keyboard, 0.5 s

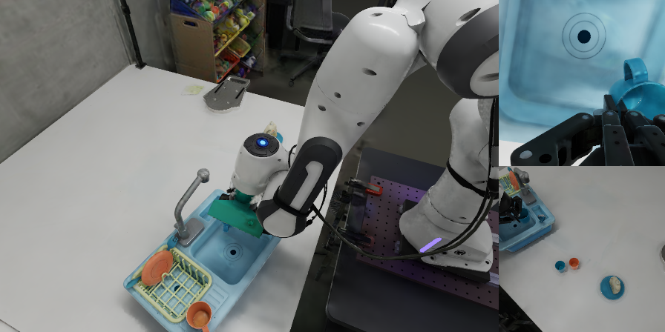R -36 759 439, -18 98 7, -91 -19 37, 5. Camera 884, 0 76 65, 100 0 0

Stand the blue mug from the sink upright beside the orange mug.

> f1 x5
